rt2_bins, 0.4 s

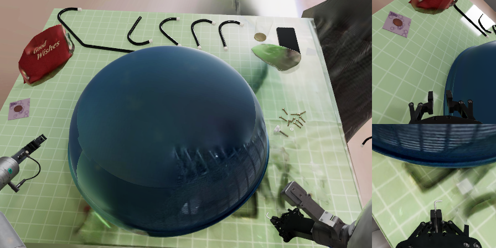R 306 -38 12, 39 54 -75, 82 -57 2, 2. L 461 645 92, 84 0 -55, 34 -79 51, 23. Camera 17 187 858, 57 4 -82, 6 -100 0

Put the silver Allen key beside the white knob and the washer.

0 131 124 149 127 131 126 255 128 128 128 128 128 128 177
